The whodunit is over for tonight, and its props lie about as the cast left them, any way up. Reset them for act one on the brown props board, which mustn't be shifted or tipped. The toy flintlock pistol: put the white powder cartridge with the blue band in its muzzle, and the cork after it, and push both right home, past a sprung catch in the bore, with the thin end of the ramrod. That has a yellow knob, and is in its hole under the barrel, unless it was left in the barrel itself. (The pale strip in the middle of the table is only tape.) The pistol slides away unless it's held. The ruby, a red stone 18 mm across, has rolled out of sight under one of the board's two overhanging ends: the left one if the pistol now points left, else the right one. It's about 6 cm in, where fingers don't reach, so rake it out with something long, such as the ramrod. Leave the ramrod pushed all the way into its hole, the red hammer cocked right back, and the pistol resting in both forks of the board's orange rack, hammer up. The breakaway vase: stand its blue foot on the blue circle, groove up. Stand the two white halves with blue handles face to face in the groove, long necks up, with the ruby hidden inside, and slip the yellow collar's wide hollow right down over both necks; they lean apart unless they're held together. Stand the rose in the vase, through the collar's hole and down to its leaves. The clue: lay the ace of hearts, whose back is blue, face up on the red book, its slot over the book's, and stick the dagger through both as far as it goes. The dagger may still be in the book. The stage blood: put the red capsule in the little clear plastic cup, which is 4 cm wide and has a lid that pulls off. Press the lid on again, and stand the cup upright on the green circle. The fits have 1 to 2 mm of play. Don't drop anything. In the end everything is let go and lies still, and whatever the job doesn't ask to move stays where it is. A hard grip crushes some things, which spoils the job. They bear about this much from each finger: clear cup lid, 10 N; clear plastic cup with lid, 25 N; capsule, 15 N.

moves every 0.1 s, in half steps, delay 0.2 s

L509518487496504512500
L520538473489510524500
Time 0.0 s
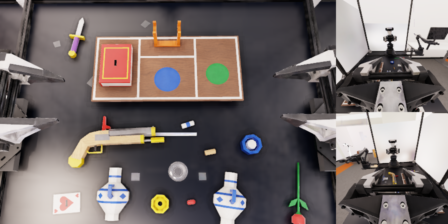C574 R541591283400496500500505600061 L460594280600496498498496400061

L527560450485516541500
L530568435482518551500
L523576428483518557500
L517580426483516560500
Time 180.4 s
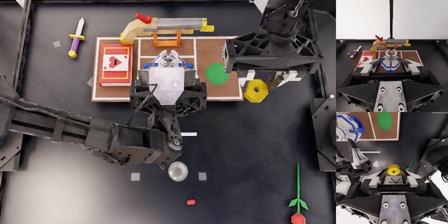C574 R544622296500596472600500500042 L502635317501539592600496501060

L497518518
L498518513
L496516509
L495514504
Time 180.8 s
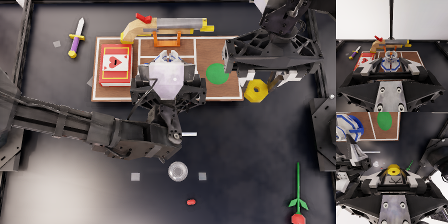C574 R544622296500596472600500500042 L502636320501539592600496501060

L496512499
L496512499
L496510499
L496510499
L498508499
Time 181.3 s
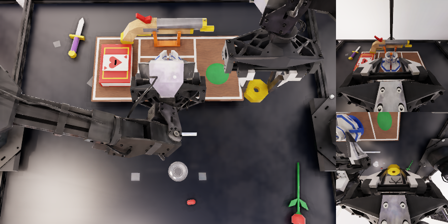C574 R544622296500596472600500500042 L501637320501539592600496501060

L498506499
hold
hold
hold
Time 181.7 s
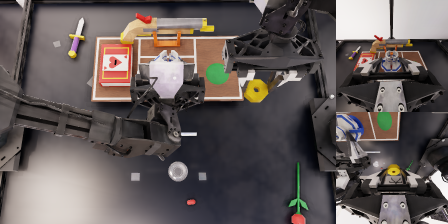C574 R544622296500596472600500500042 L501638320500539592600497501060

hold
L501500498500500497460
L501500498500500497460
L500502500500500500470
L501500498500500500488
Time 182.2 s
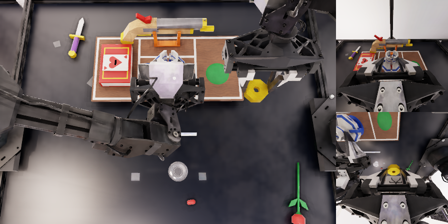C574 R544622296500596472600500500042 L501638320501539592600497501039

L500500500500500500488
L501500498500500500488
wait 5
R495494526
R491488553
R485482588503500500490
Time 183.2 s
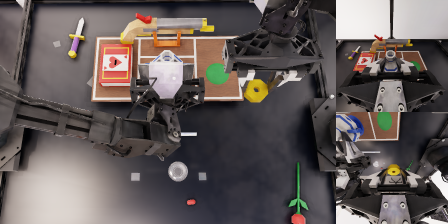C574 R543622296500596472600500500042 L501638320501539592600496501030

R479476609
R445480601
R418484584
R392496552
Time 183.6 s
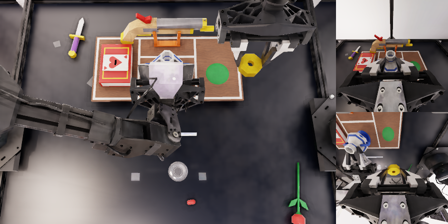C574 R540619310500596472600500500042 L501638320501539592600497501030

R383504531
R377516511
R374520496500498503490
R387526489
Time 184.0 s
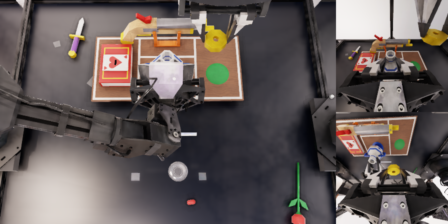C574 R522620321500596473600500499042 L501638320500539592600497501030

R403528486
R439526488
R466522489
R486512492
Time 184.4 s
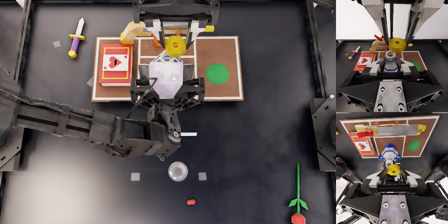C574 R504626321500596472600499499042 L501638320500539592600497501030

R492506494
R496498492
R499496492
R502496491
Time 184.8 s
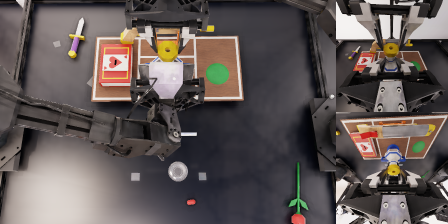C574 R501629321500596472600500499042 L501638320500539592600497501030

R502496491
R502494491
R502494491
R500492493
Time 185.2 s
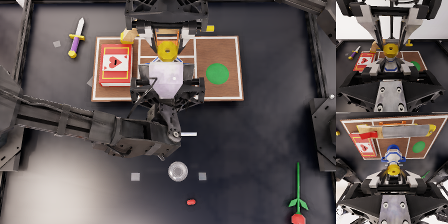C574 R501630321500596472600500499042 L501638320500539592600497501030

R499490494
R501490496
R501490498
R500490500
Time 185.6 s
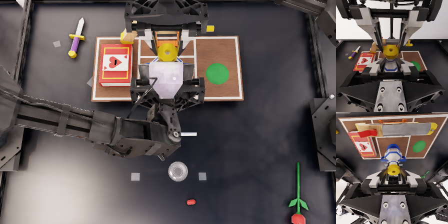C574 R501630320500596472600500499042 L501638320500539592600497501030

R500492500
R500496500
hold
hold
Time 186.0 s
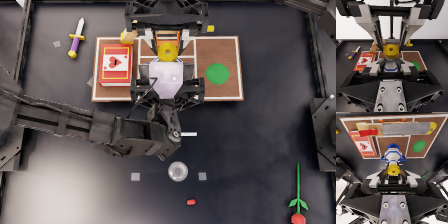C574 R501630320500596472600500499042 L501638320500539592600497501030

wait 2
R497504500
R497510500
R497508500
R500508500
R499506502
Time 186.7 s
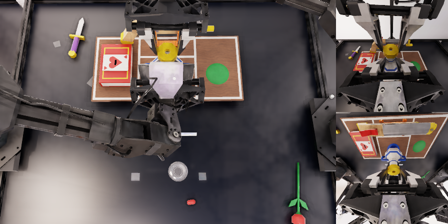C574 R500630320499596473600501499042 L501638320500539592600497501030

R500506500
R500504500
R500504500
R500504500
R500504500
R499504502
R500504500
hold
R500504500
R500504500
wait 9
R500506500
R500506500
R500510500
R500510500
R500516500
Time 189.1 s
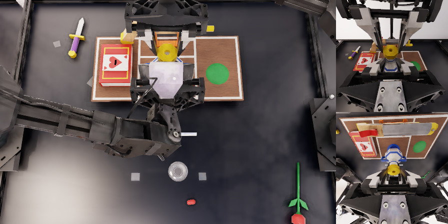C574 R500631320499596473600501499042 L501638320500539592600497501030

R501516498
R501512498
R501506498
R500500500
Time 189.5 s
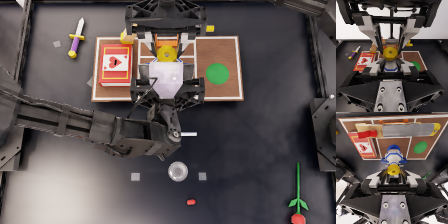C574 R500633320499596473600501499042 L501638320500539592600497501030

hold
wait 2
R499502502500500500519 L500500500500500500521
R499500502500500500519 L499498502500500500521
R499498502502500501514 L499498502500500500516
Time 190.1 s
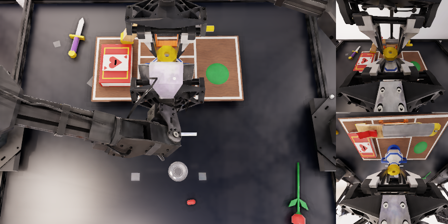C574 R500633320499596473600501499044 L501638320500539592600497501032

R499496502 L499496502
R497494500 L499496502
R498494499 L500496500
R498496499
